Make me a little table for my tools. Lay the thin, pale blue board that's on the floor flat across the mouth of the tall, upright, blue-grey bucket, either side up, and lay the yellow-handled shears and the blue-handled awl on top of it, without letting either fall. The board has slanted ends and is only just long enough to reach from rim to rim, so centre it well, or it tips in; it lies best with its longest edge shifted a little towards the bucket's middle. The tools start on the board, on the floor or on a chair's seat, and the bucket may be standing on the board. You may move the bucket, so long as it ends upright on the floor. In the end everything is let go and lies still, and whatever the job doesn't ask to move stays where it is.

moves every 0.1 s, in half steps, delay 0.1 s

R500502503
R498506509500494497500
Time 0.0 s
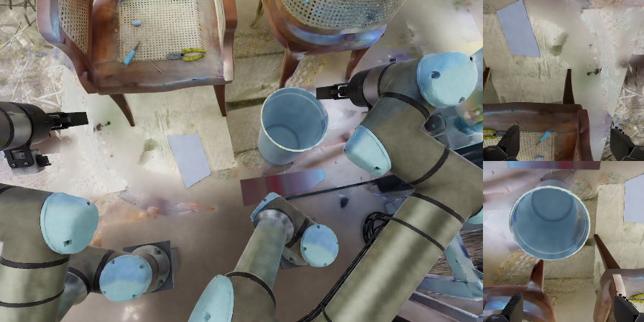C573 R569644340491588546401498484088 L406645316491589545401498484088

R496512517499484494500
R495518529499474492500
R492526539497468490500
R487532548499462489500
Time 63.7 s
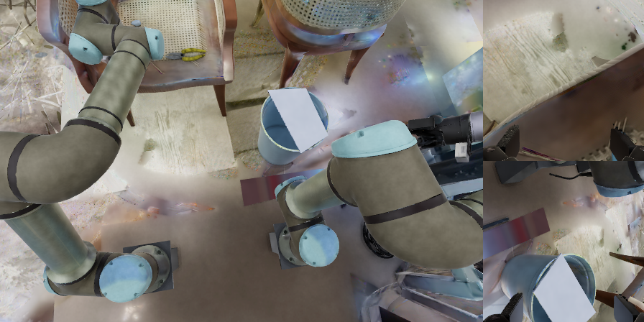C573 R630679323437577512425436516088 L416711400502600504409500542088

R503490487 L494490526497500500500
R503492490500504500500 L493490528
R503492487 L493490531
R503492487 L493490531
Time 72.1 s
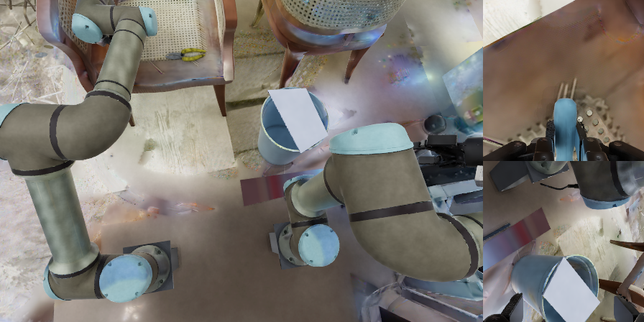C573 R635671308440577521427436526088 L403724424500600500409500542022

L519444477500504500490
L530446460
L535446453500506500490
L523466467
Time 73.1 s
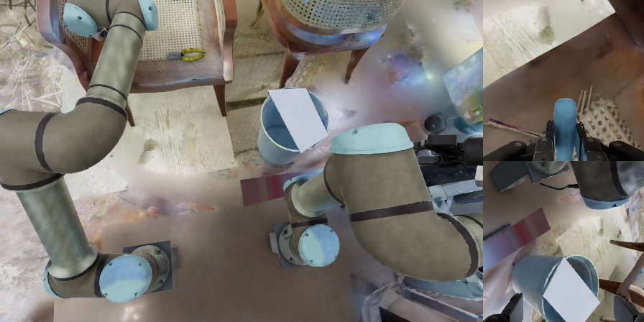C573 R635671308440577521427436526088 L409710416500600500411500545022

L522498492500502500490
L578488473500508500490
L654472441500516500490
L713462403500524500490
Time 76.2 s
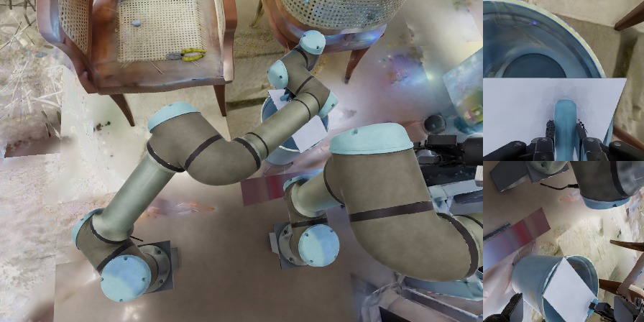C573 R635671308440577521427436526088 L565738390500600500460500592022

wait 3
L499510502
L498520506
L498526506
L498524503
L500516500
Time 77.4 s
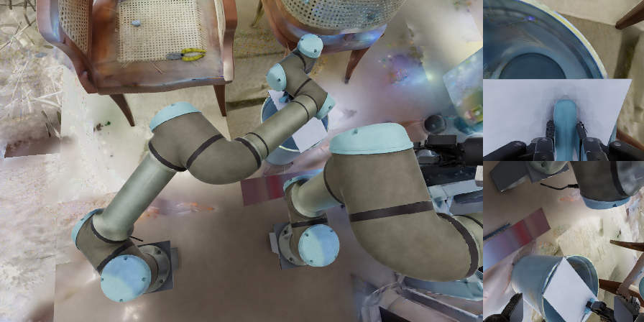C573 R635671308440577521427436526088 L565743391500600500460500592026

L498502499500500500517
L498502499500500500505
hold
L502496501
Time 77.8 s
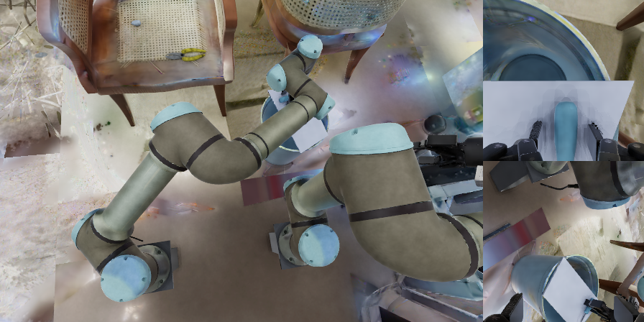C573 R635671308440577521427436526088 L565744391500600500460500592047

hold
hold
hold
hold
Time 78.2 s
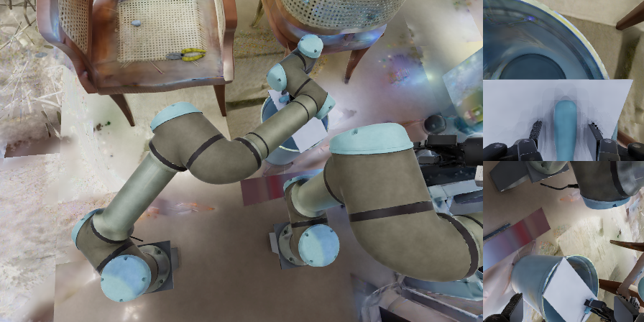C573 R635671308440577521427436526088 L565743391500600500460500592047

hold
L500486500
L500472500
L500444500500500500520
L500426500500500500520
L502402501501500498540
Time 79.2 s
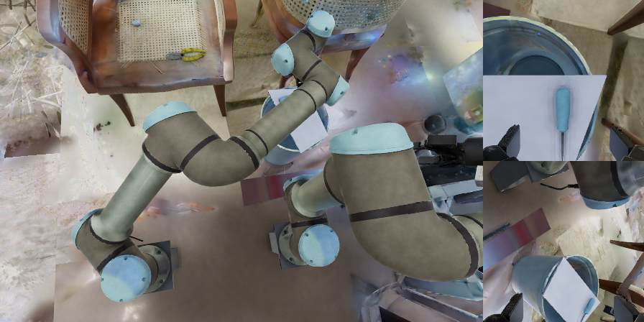C573 R635671308440577521427436526088 L565721391500600500460500592088

L500504500
hold
hold
hold
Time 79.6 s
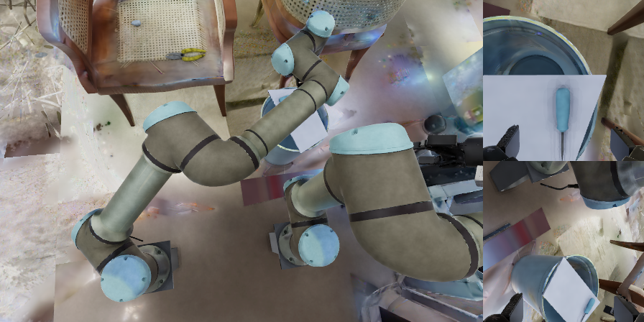C573 R635671308440577521427436526088 L565721391500600500460500592088

hold
L490496500
L467480499
L433454498
L400428494500502497500
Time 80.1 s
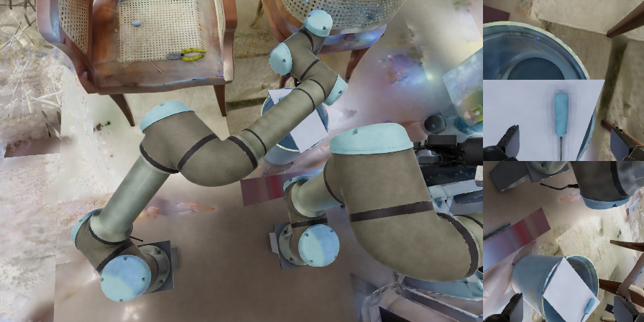C573 R635671308440577521427436526088 L562719391500600500460500592088

L370414483
L346408472499502494500
L329406458
L318412442501502496500
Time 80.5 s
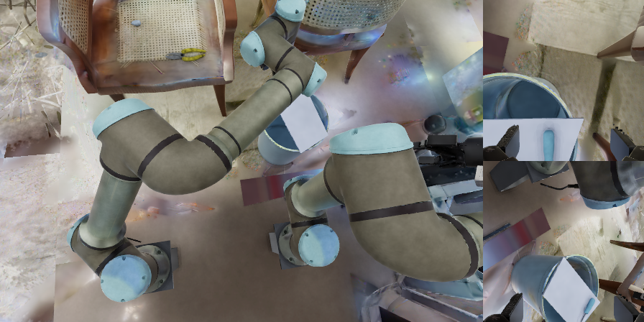C573 R635671308440577521427436526088 L537705387502600499461501592088

L315424427
L320438415501502496500
L333452411
L356466411501502496500
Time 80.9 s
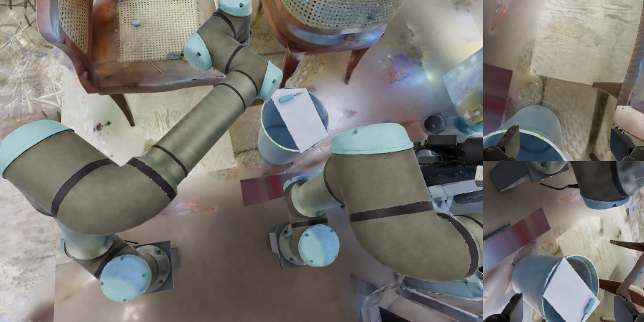C573 R635671308440577521427436526088 L503692373504600499462502593088

L380478420
L409488435
L444494458
L477498481
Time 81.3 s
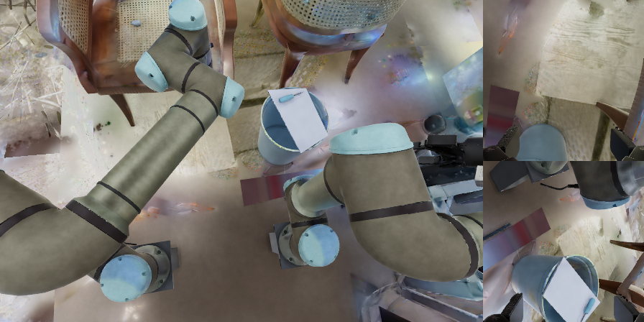C573 R635671308440577521427436526088 L483688359505600500463502593088

L495498496
hold
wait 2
L502500520501502496500
L508502570504506488500
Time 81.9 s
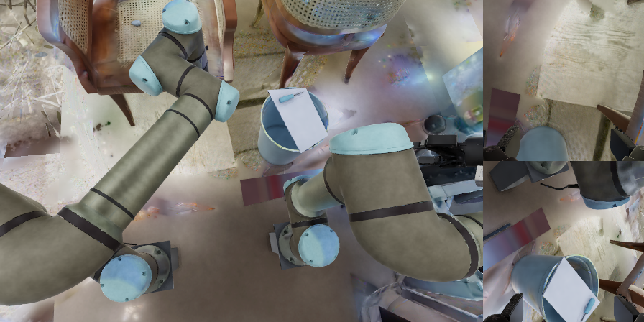C573 R635671308440577521427437526088 L481688358505600500463502593088

L511508640509510479500
L503520699516514474500
L484532732522518472500
L459544741527518473500
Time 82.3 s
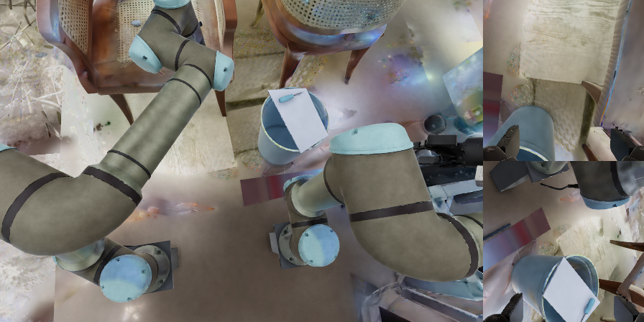C573 R635671308440577521427437526088 L482690385519598506470500595088

L439550720526518477500
L434548675522514482500
L450536611516510490500
L477518548507504495500
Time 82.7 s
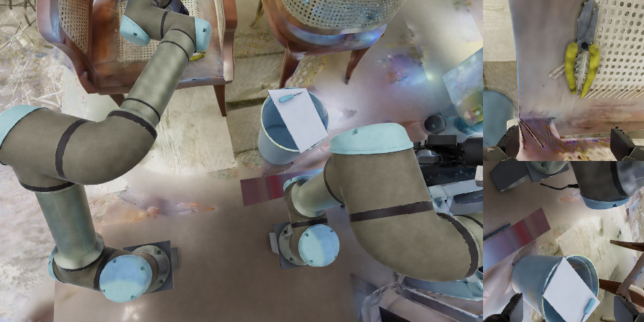C573 R635671308440577521427437526088 L472698422533592518479488597088

L496506512
hold
hold
hold
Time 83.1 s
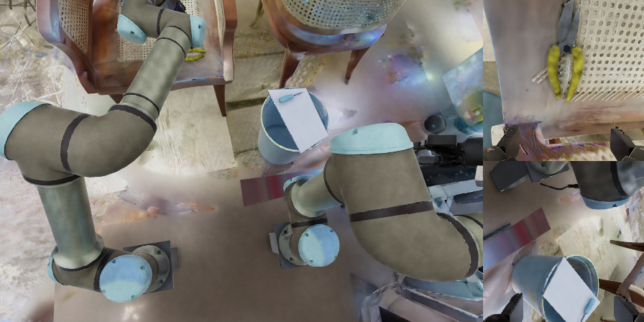C573 R635671308440577521427437526088 L470699426535592520480487597088

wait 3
L486560512491500508500
L460668524474502520500
L449712523466502524500
L464638510478502515500
L487540500493500505500
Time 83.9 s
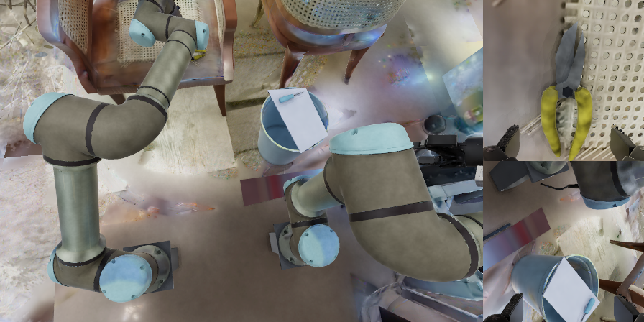C573 R635671308440577521427437526088 L464725429525597505482499598088

hold
hold
L500496500
L500496500
hold
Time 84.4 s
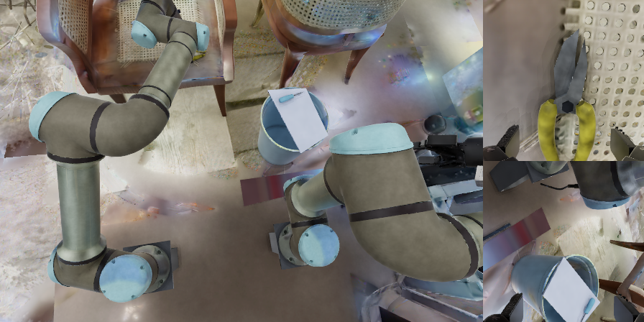C573 R635671308440577521427437526088 L463728429524597504482500598088

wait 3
L499506502
L499520502
L500526503
L500522500
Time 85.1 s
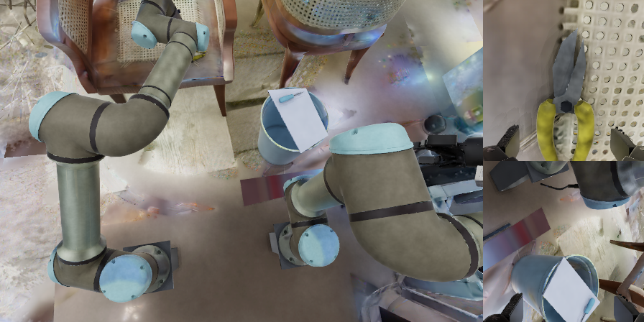C573 R635671308440577521427437526088 L463729430524597505482500598088

L500510500
L498506499
L498506499
L498506499
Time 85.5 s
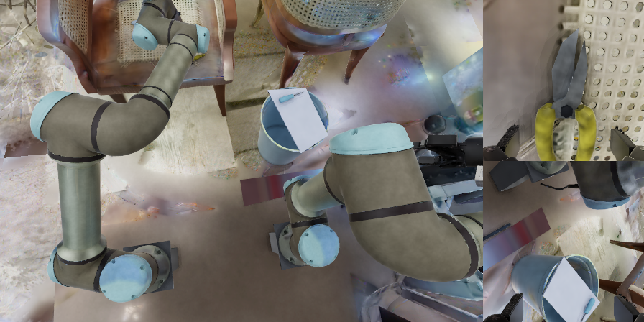C573 R635671308440577521427437526088 L463730430524597505482500598088

hold
hold
hold
L500504500
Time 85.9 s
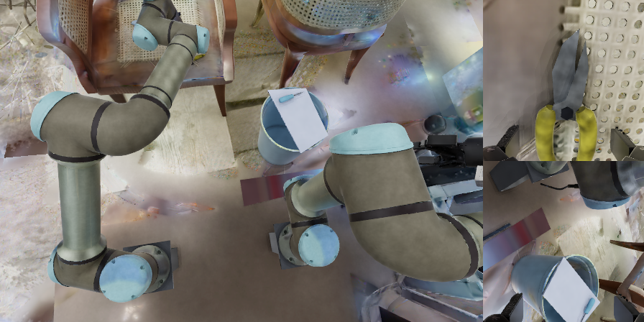C573 R635671308440577521427437526088 L463731429524597504482500598088

hold
hold
hold
hold
hold
L500502500
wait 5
L500502500
hold
hold
hold
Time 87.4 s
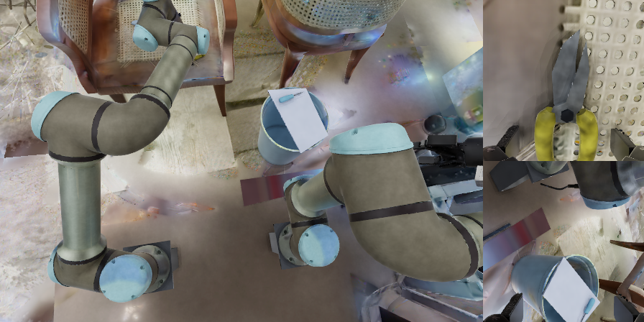C573 R635671308440577521427437526088 L463732429524597504482500598088

hold
L500502500
hold
hold
hold
hold
hold
L500502500
L500504500
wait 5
L500502500
hold
hold
hold
hold
L500502500
hold
hold
hold
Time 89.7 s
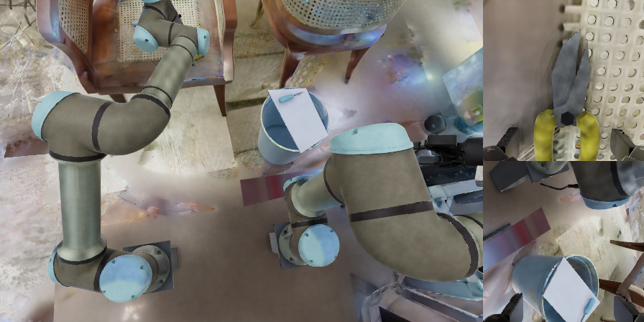C573 R635671308440577521427437526088 L463733430524597504482500598088

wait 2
L500488500500500500489
L500474500500500500489
L500476500500500500460
L500484503500500500460
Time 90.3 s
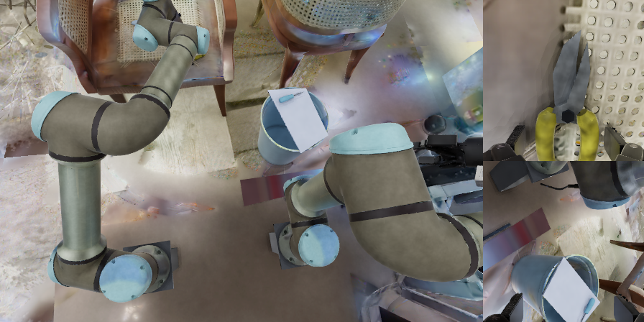C573 R635671308440577521427437526088 L463731429524597504482501598077

L500492503500500500460
L500494503500500500460
L500498500500500500460
L500498500500500500460
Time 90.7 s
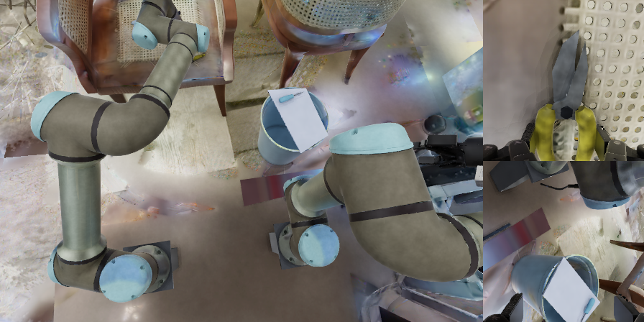C573 R635671308440577521427437526088 L463730429524597504482501598059

L500498500500500500460
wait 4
L500488500
L500480500
L502460501
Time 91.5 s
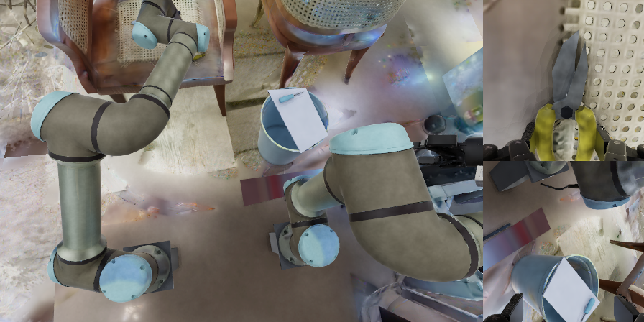C573 R635671308440577521427437526088 L463729429524597503482501598059

L502446501
L493430487503506500490
L488426470503510500490
L479424450500514500490
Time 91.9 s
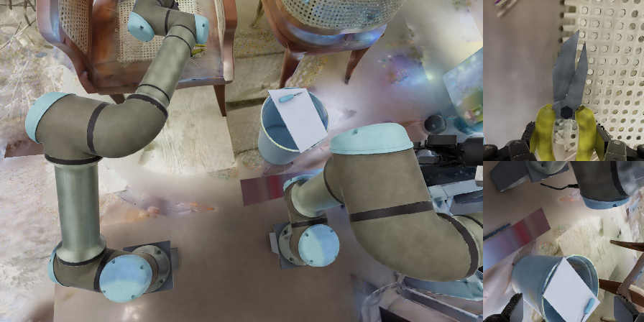C573 R635671308440577521427437526088 L463719428524597504484500599059

L476426443498514499490
L471424434500514500490
L469424429500514500490
L466424421500514500490
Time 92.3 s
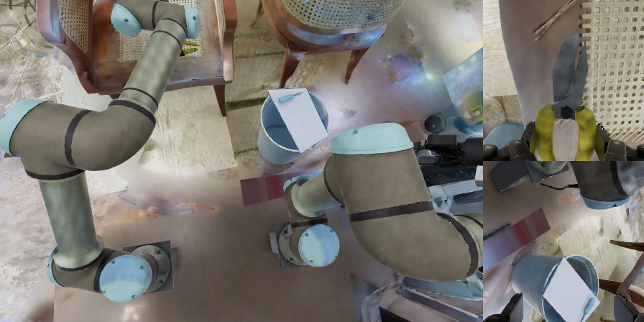C573 R635671308440577521427437526088 L458705418524597502493500600059

L464426417500514500490
L477452446500508500490
L492480478
hold
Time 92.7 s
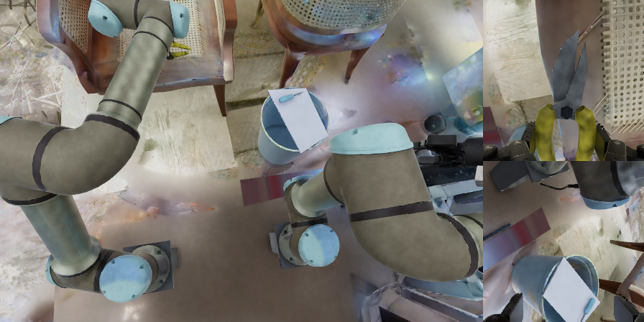C573 R635671308440577521427437526088 L453694405524597500500500600059

hold
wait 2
L526498480500508500490
L585490425500526500490
L648482352500548500490
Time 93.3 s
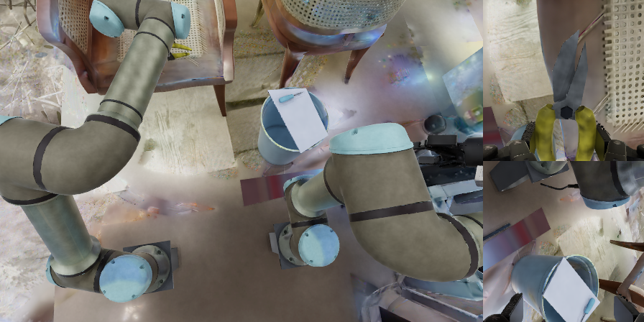C573 R635671308440577521427437526088 L456694403524597499503501600059

L673480303502560501490
L648488301502560501490
L594494353502544501490
L540498430501520498490
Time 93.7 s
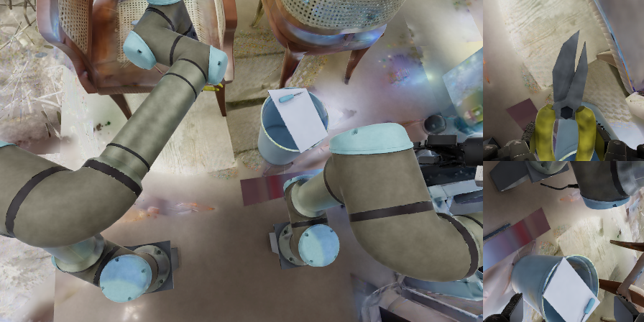C573 R635671308440577521427437526088 L483692371521597491537501593059

L509498482
hold
hold
hold
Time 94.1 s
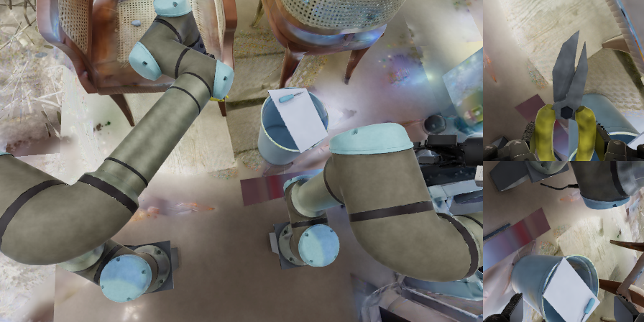C573 R635671308440577521427437526088 L486692365522597490541500591059

hold
L521506506500506500490
L577524525500518500490
L660552546500536500490
L735586552499550502490
L787620535499560502490
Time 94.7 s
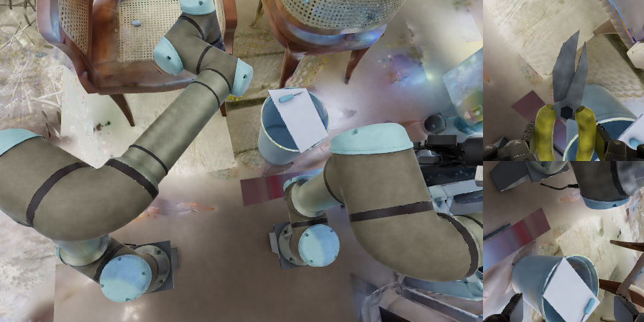C573 R635671308440577521427437526088 L505697371520597487554500584059

L694588514499542502490
L701604489500544500490
L721622467500548500490
L694608468498540499490
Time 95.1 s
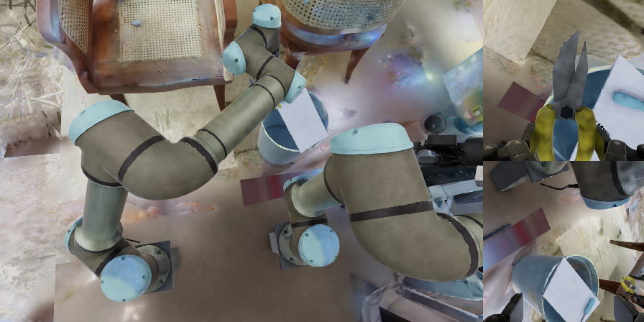C573 R635671308440577521427437526088 L546716373515597482577500564059

L659602455498534499490
L640594450498532499490
L640596446500532500490
L558546472499514502490
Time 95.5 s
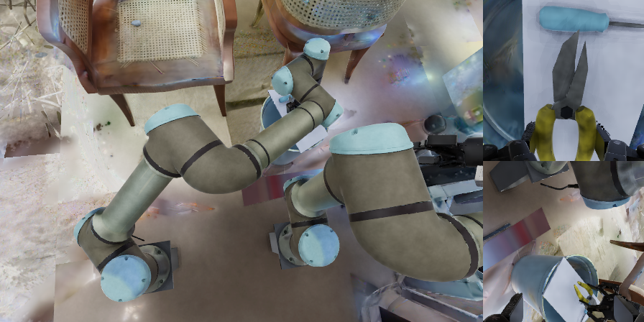C573 R635671308440577521427437526088 L578736364511597478590500543059

L513514493
hold
hold
hold
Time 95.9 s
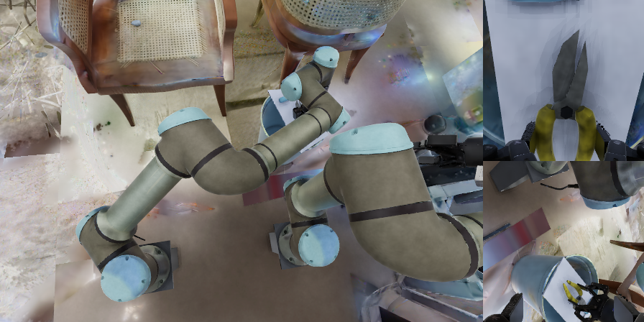C573 R635671308440577521427437526088 L583739362509597477592500540059

hold
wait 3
L500508500
L500518500
L500522500
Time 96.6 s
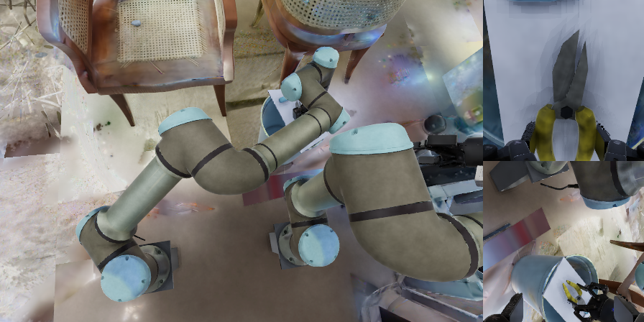C573 R635671308440577521427437526088 L583740362509597477592500540059

L498522499
L498516499
L498514499
L500508500500500500527
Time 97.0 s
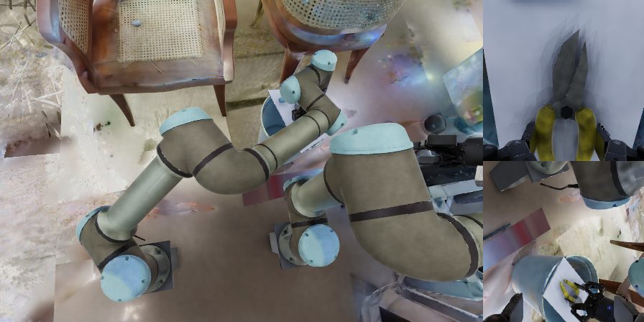C573 R635671308440577521427437526088 L583743362509597477592500540059

L500504500500500500527
L500502500500500500527
L500500500500500500521
L500500500500500500508
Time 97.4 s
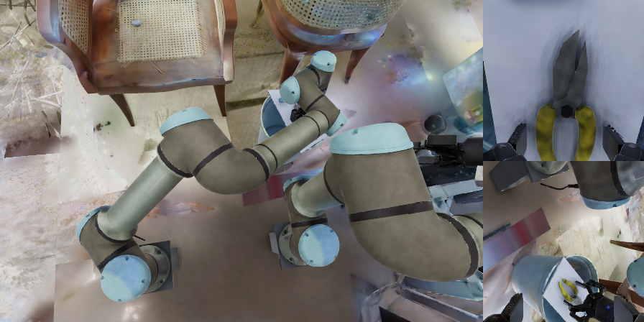C573 R635671308440577521427437526088 L583744362509597477592500540081

hold
hold
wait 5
L500486500
L500472500
